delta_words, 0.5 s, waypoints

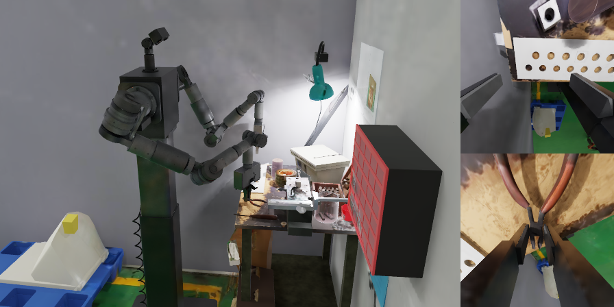R 79 846 1718, 0 100 1, -60 1 -80, 17. L 150 751 2132, -1 100 1, -11 1 -99, 80. Camera 871, 0 34 94, 100 0 0

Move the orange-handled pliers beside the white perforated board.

R right 1 down 10 tipaway 0 close 11 L right 0 tipaway 0
